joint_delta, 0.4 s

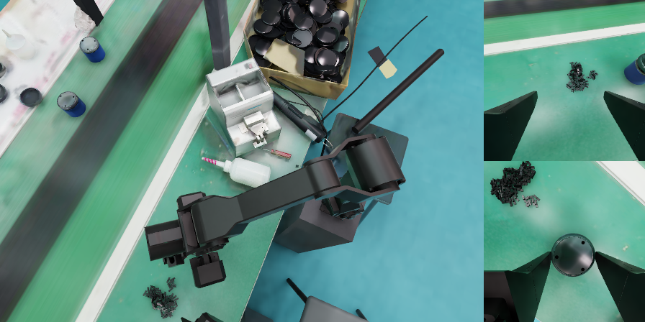R joints 41 97 65 -44 0 0, 265 0 61, 18 16 -97, 65 -76 0, 54. L joints -10 35 23 -35 1 0, 218 190 97, 67 -14 -73, -18 -98 1, 84. Camera 151 1 783, 14 -29 -95, -91 -42 0

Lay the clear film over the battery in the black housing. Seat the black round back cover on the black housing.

R498501494506500499515 L500500500500500500502
